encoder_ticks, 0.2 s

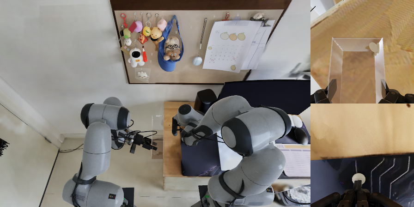R joints -6 11 24 -150 -34 153 -36, 392 -182 16, 2 -18 -98, 99 -9 3, 2. L joints -11 52 5 -123 -79 101 -54, 351 40 -73, -30 -91 -29, 69 1 -72, 81. Camera -116 24 1159, 56 1 -83, -2 -100 -3
1980,2171,2318,345,1662,3784,1642,2,1922,2636,2109,653,1153,3198,1431,81

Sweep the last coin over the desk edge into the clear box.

2011,2226,2337,387,1675,3757,1673,2,1922,2636,2109,653,1153,3198,1431,42
